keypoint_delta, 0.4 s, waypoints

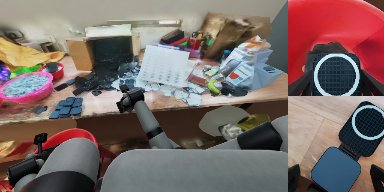R -102 531 439, -29 82 50, 87 0 50, 89. L -455 621 199, -8 80 60, 94 -14 32, 59. Base. Camera 562, 0 72 70, 100 0 0

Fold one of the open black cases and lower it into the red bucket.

R501508500494497501503500503 L505546494457519470535504496
